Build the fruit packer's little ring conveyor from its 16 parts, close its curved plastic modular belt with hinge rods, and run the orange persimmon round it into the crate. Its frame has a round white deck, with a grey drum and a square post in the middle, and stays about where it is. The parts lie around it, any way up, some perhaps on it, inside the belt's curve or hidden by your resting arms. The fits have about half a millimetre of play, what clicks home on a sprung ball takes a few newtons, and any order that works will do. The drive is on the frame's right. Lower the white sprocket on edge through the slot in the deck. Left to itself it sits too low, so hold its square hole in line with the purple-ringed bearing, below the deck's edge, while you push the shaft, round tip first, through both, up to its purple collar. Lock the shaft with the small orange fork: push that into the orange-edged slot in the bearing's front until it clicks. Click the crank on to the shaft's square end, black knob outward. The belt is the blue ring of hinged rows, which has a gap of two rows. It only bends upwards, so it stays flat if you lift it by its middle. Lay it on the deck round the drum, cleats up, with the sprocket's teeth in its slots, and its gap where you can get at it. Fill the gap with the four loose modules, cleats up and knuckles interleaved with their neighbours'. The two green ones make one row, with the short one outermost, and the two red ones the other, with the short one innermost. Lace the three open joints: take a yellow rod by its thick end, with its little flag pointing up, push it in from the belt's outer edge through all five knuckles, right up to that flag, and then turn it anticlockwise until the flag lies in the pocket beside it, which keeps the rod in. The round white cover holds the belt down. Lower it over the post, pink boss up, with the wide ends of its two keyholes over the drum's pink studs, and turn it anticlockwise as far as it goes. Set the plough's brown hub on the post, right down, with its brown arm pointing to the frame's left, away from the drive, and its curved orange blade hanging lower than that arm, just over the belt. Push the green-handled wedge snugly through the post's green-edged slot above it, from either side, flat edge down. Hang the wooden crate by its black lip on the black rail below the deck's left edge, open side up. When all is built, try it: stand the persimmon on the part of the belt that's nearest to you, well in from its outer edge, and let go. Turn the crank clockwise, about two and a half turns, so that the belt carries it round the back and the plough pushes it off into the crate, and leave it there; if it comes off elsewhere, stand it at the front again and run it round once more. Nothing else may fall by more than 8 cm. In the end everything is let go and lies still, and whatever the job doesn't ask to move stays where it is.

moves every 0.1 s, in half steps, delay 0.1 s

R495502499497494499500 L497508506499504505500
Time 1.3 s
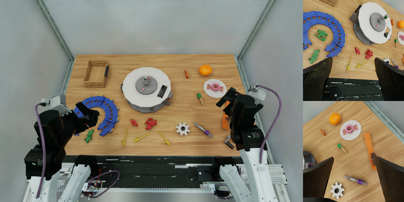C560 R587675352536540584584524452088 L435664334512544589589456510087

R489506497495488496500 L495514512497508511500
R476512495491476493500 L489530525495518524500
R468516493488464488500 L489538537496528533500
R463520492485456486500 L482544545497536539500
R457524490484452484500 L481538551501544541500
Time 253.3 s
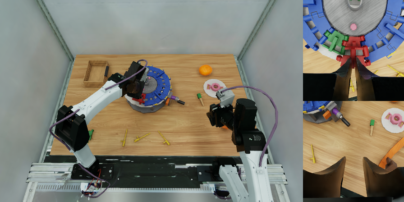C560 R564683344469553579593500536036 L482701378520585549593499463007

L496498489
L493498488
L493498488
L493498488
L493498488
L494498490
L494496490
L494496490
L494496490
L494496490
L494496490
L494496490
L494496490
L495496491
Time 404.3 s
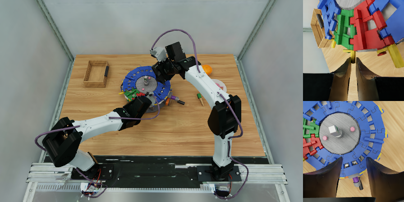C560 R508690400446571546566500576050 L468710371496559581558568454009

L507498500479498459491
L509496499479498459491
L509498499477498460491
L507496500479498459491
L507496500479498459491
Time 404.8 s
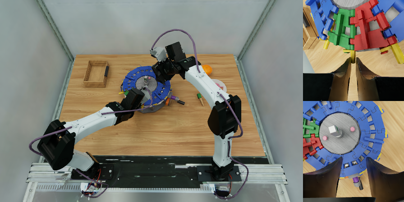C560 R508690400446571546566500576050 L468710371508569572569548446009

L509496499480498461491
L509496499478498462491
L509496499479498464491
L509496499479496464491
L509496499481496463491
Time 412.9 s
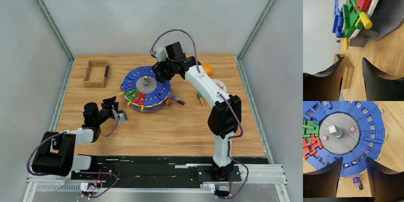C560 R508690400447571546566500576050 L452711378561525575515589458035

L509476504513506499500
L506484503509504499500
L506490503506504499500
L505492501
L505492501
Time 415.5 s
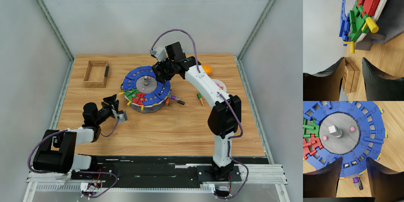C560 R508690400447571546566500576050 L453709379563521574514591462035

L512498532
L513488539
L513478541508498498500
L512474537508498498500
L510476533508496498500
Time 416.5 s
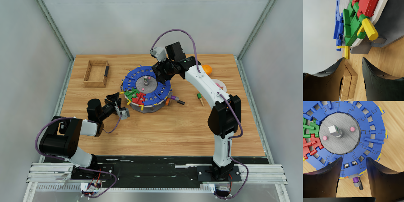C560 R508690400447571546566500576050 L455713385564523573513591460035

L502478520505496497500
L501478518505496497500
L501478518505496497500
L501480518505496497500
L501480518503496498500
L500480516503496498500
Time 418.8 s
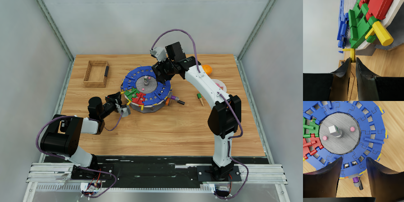C560 R508690400447571546566500576050 L456711388563521575515591462009

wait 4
L497498499
L496498498
L490498494
L486498492
L488498491
L482498490
L479498487
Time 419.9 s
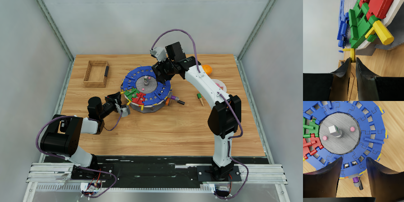C560 R508690400447571546566500576050 L455711388563521574515591462009

L480498489
L479500487
L478500485
L479502487
L475502485
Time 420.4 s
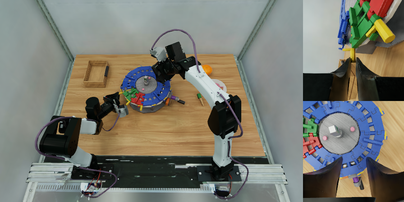C560 R508690400447571546566500576050 L453710387564520574516591462009

L472506484
L473508486
L476510486
L481512488499498505491
L491510489
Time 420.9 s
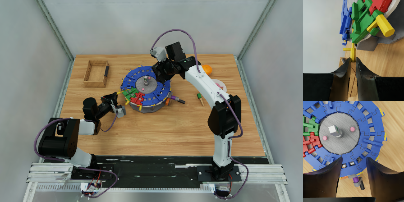C560 R508690400447571546566500576050 L451709387564519575517591462009

L491510489
L493510488
L493510488
L493510488
L493510488
L493510488
L494510490
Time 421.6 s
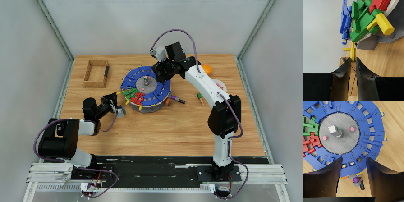C560 R508690400447571546566500576050 L450709386563519575516592463009

L499508494
L500508496
L501508495
L501508495
L501508495
L501508495
L500508496
L501508495
L501508495
L501506495
L501506495
L501506495
L501506495
L501506495
L502506496
L501506497
L501504497
R488486491503496505500 L501504497
R477470484507494508500 L501504497498504501491
R459450473510490513500 L500504500498506501491
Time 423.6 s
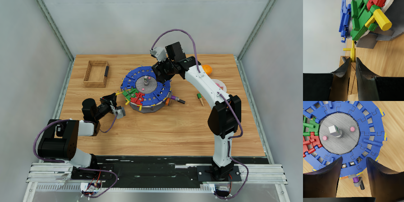C560 R508690400446571546566500576050 L450710386563520575515592463009

R446428462513486518500 L500504500498508501491
R433408453516484523500 L501502502500508500491
R447418461514486520500 L504500502500508500491
R445416470511492523500 L505500504500508500491
R441420479509498527500 L504500507501510502491
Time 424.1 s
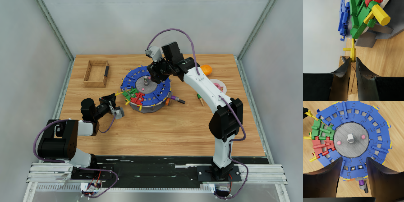C560 R500681394438564546559499580050 L449710385564520574514592462009

R431412480508500530500 L504500507501510502491
R423412503507514535500 L503500510500512500491
R423416527506526538500 L504500511498512501491
R439442550500540535506 L504500514498514501491
R456478567494550529506 L504502514498514501491
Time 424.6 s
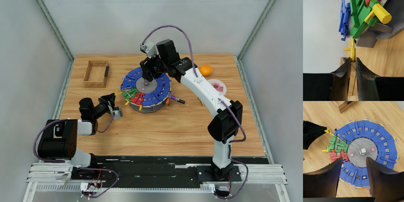C560 R488669394432552551564508577051 L448710386567520572512592463009

R469502562491556524521 L504506511498510501491
R476506554492560521517 L503508510498508501491
R470484513500558516520 L502506508
R465468479509556511509 L502506508
R460486459509540499506 L503504510
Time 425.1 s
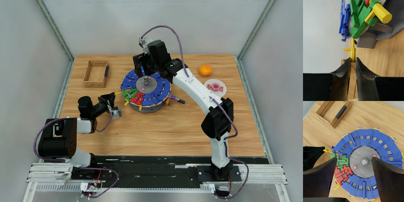C560 R483673399446551567583516554079 L448710386569520569510592463009

R464510450505524493500 L505504509
R478522455504514486500 L505504509
R485540470499508482500 L503504510
R488556479495504480500 L503504510
R486570485492500479500 L505504509
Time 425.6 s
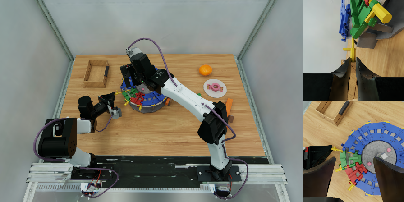C560 R474677390453554569586510550080 L448710386569520569510592463009

R487570489492498479500 L505504509
R485568490492496482500 L503504510
R489554493494496482500 L503504510
R488542495496496486500 L503504510
R488534495497496488500 L503504510
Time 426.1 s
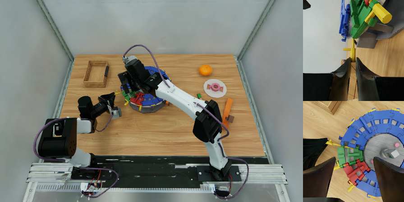C560 R472690388457563564585505552080 L448710386569520569510592463009

R487528494498496489500 L505504509
R488522495499496491500 L502504508
R488518495499496491500 L502504503
R489518497499496491500
R488518495498496492500
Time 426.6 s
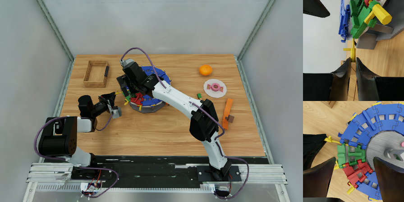C560 R471695388458566562584503554080 L449710387570521568510592462009

R490520494498496492500
R491514493499498494500
R491508493
R493504495
R494502497
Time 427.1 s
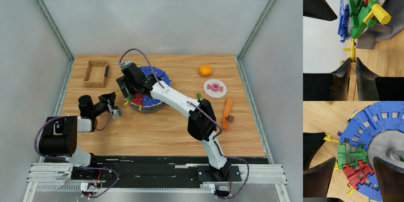C560 R470697387459568561584502554080 L449710387570521568510592462009

R494502497
R494502497
R494502497
R494502497
R494502497
R495502499
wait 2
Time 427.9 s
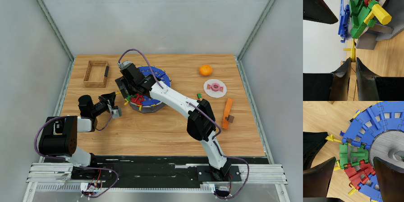C560 R469697387459568560583502555080 L449710387570521568510592462009

R504500502
R505498504
R504500502
R502498503
R502498503
R503498505
R504500502
R504500502
R504502502
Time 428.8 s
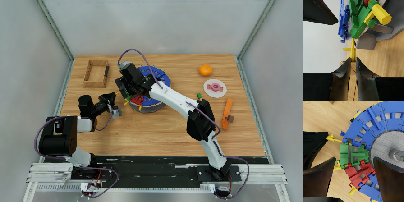C560 R469697387459568560583501555080 L449710387570521568510592462009

R504502502
R504502502
R504502502
R504502502
R502508503
R500514504
R496524505
R494532506
R492536507
R493532504
R495532503
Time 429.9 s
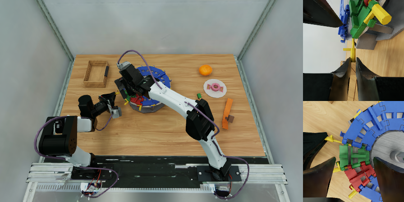C560 R468700387459569560584501555080 L449710387570521568510592462009

R496530505
R496528505
R497530506
R497530506
R499528505
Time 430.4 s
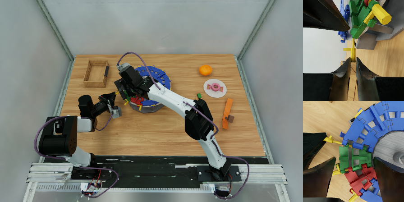C560 R468702388459568561583501555080 L449710387570521568510592462009

R500524504
R499520503
R501516502
R501516502
R501516502
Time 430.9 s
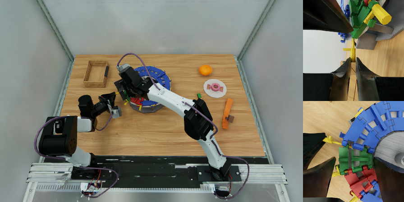C560 R467703388459568561583501555080 L449710387570521568510592462009

R501516502
R501516502
R501516502
R501516502
R501516502
R501516502
R501516502
R501510502
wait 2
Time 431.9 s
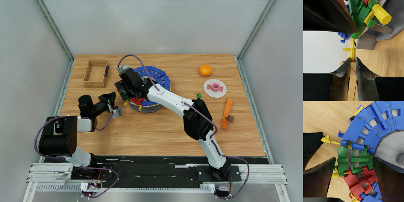C560 R467705388460569561584500555080 L449710387570521568510592462009

hold
R503500501501500502488
R503500501500500500488
R503498501500500500483
R502498496498498501491
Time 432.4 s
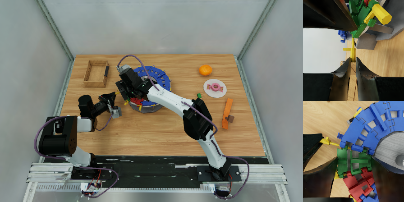C560 R467705389460568562584500554066 L449710387570521568510592462009

R502498496498498501494
R502498496
R504498495
R504498495
R504498495497498499493
R504500495497498499493
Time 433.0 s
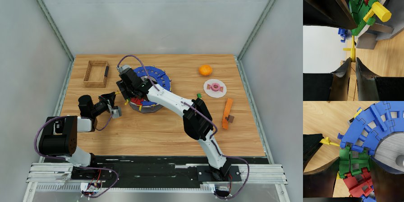C560 R467705389460567562584500554059 L448710387570521568510592462009

R504498495497498499494
R504498495
R504498495
R504498495
R504498495497498499507
R504500495
R504498495
R504500495
R504500495
R504500495
R504500495
R503500494
R503500494
R503500494
R503498494
R503500494
R503500494
R503500494
R503500494
R503500494
R503500494
R504500495
R504500495
R503500494
R503500494
R503500494
R504500495
R503500494
R503500494
R501500495 L496500498
R502500496 L492500498
R502500496 L486500496
R502500496 L483500494
R502500496 L483500494
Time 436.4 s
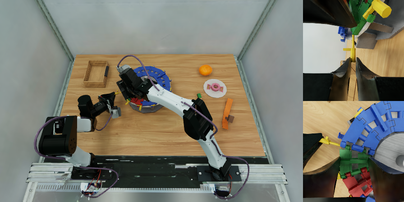C560 R467705389460567562584500555057 L448710387571521568510592462009

R502500496 L482500492
R502500496 L479500492
R502500496 L482500492
R502500496 L481500491
R502500496 L478498490
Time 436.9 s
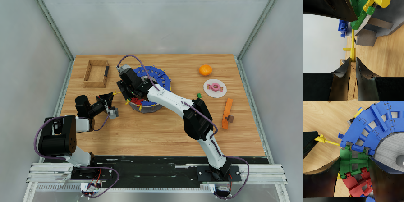C560 R467705389460567562583500555057 L445711386571520567510592462009

R502500496 L478498490
R502500496 L478498490
R502500496 L478498490
L480498489
L477498488
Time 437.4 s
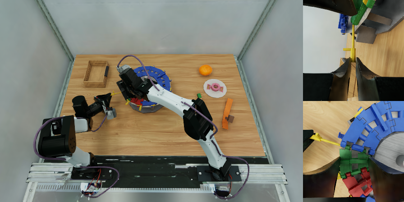C560 R467705389459568562583500555057 L442711385572520567510592461009

L477498488
L474498487
L474498487499494503491
L474498487
L476500486
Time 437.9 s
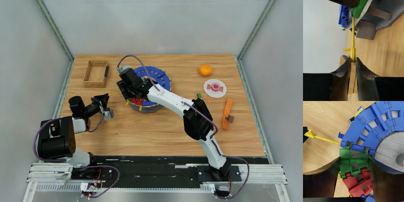C560 R467705388459568561583500555057 L439710385571520568510592462009

L480502486
L480504486
L480502486
L479500484
L482498485
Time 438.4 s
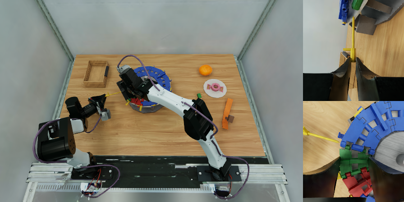C560 R467705388459568561583500555057 L435711383570521568510592461009

L488498488
L494498490
L498500492
L496498493
L496498493
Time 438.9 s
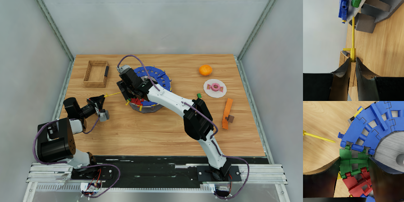C560 R467705388459568561583500555057 L434711383571521567510592461009

L496498493
L494498494
L494498494
L494498494
L494498494
L494498494
L497498495
L498502497
L500506496
L500510496
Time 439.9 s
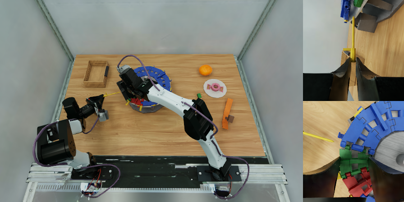C560 R467705388459568561583500555057 L433709383570520568510592462009

L500510496
L500508496
L500508496
L500508496
L500508496
L500508496
L500508496
L500508496
L499504498
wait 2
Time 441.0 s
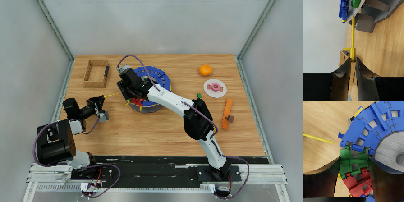C560 R467705388459568561583500555057 L434710382570521568510592461009

hold
R501498502
R502500503
R503498505
R500500504
hold
R500498504
hold
R500498504
hold
R500498504
R500498504
R500498504
R500498504
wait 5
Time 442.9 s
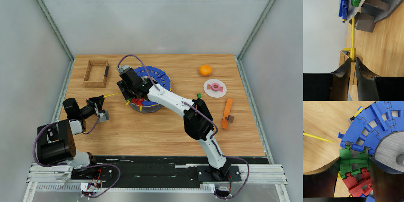C560 R468705388459569560583500556057 L433710382570521568510592461009

hold
R498498504
R498498504
R498498504
R498498504
R498498504
R497498502
R497498502
R498498504
R497500502
R498498504
R499498505
R501498509
R500498507
R500498507
R496498505
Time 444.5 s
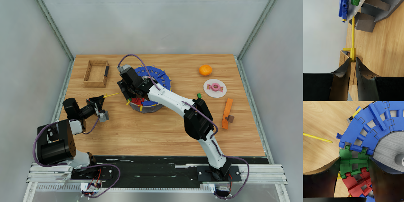C560 R468705388460569560583500556057 L433710382570521568510592461009

R496498505
R496498505
R496500505
R496498505
R498498504
R498498504
R498498504
R498498504
R498498504
R498500504
R498498504
R498500504
R497498502
R498500504
R498500504
R498500504
R498498504
R497498502
R498498504
R498500504
R498498504
R497498502
R498500504501502502515
R498500504501502502515
R497498502501502502512
R497500502
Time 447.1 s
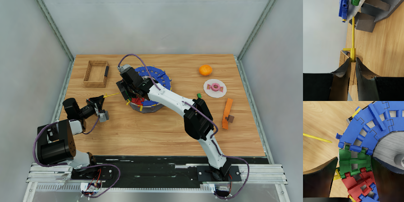C560 R468705389460569560583500556071 L433710382570521568510592461009

R494500501
R494498501
R494498501
R496498500
R496500500
R496500500
R496500500
R496500500
R496500500
R496500500
R496500500
R496500500
R496500500
R496498500
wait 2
R497494499
R497488499
R500472500
R501458497
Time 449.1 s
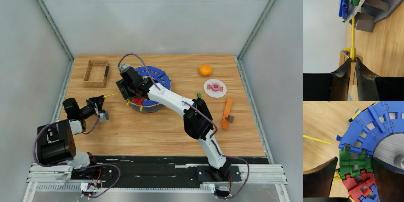C560 R467704390459567561583501556071 L433710382570521568510592461009

R500452500499500498489
R498456501497500495489
R495480507494500494477
R493504511492500491484
R493524511490500487471
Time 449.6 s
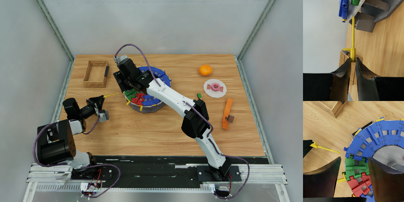C560 R463692394455563564583502556046 L433710382570521568510592461009

R495530512490500487482
R503526505490500487487
R512528500488500488482
R514526496491500489483
R516530495491500489488
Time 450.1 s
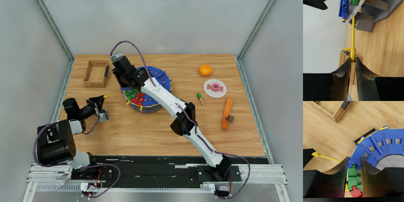C560 R459694397456564563583502556012 L433710382570521568510592461009

R518532494491500489488
R516530495492500491489
R514528496494500494495
R514520496495500496500
R514516496495500496500
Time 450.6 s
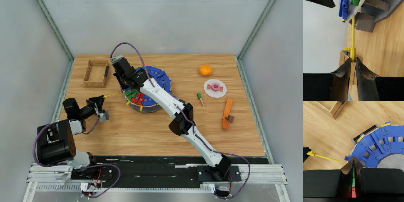C560 R460703397460569560583500555000 L433710382570521568510592461009

R509474499
R505456501506500506500
R507458500505500504500
R507460500503500505500
R507460500503500505500
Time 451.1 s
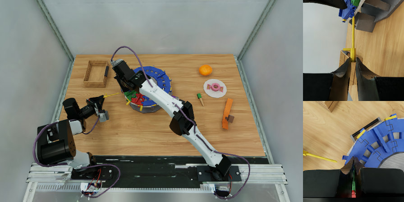C560 R460705397461570560583499555000 L433710382570521568510592461009

R507460500503500505500
R509464499
R509466499
R509466499
R509466499
R509466499
R509466499
R509466499
R511466498
R508468498
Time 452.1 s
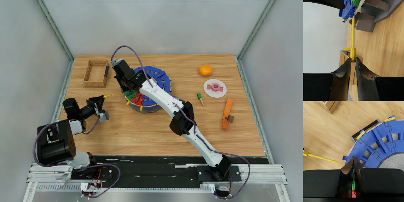C560 R460703397460569560583500555000 L433710382570521568510592461009

R509472495
R506472494
R506472494
R506472494
R506472494
R506472494
R506472494
R506472494
R506476494
R506488494
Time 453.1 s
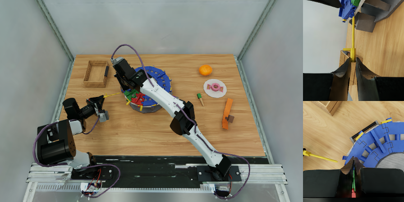C560 R460699397459567561583501555000 L433710382570521568510592461009

R504502495
R504512495
R503512498
R503512498
R510510489498496497514 L501500497
R518506480498492497509 L504500495502496499491
